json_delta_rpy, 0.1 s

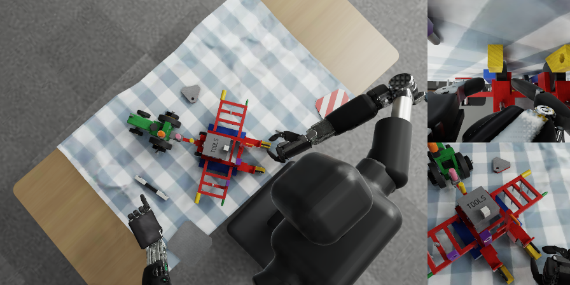R 227 -97 46, 70 45 -55, -54 84 0, 31, tips 16 22 146, -1 78 139, -2 40 81, -17 39 79, -33 39 78. L 382 325 144, 64 -29 -71, 56 -45 69, 42, tips 6 21 147, 21 85 138, 14 40 79, 28 40 75, 44 41 72. Camera 292 112 1104, 7 -7 -99, -70 -72 0

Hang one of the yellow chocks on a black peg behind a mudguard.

{"right": {"position": {"x": 0.7, "y": 0.7, "z": -2.3}, "rotation": {"roll": 0.1, "pitch": -0.1, "yaw": 0.6}, "grip": 0.28}, "left": {"grip": 0.50}}
